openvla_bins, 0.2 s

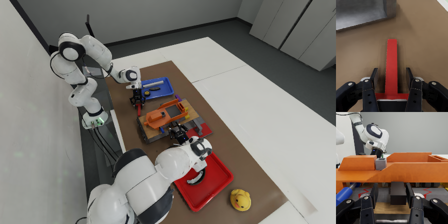R 37 90 978, -47 -69 55, 88 -37 29, 51. L -253 -37 1209, 8 98 16, -99 9 -6, 52. Camera 951, 0 -61 -79

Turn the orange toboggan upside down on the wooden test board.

128 127 128 128 128 128 145 129 128 128 127 129 127 153
